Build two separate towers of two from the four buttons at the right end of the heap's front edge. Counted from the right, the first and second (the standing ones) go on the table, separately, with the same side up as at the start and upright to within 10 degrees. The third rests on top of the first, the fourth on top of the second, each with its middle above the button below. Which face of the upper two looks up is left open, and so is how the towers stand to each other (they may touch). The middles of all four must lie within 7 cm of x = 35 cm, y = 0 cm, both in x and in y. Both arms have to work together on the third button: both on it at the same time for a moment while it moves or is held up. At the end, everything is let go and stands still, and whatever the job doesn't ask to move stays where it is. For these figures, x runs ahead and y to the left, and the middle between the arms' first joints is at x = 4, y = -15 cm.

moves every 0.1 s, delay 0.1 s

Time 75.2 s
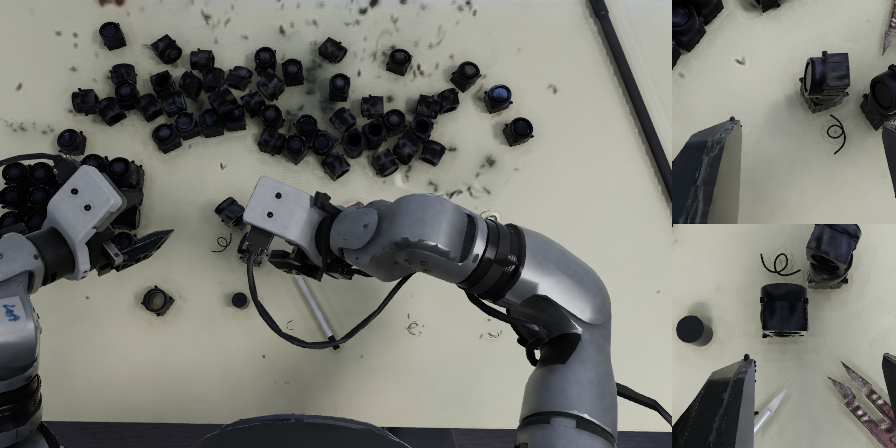C576 R483656285443580519535502594047e547622262 L451651291559561552567499425050e425636227

hold
hold
hold
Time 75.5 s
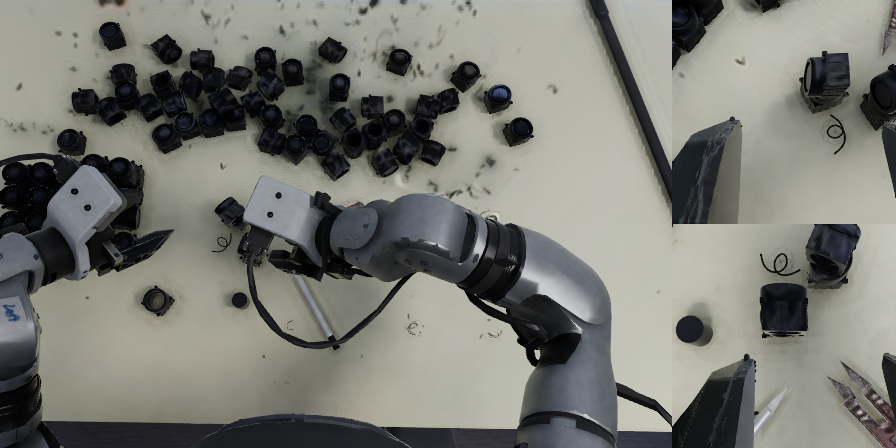C576 R483656286443580519535502594047e547622262 L451651291559561552567499425050e425636227

done
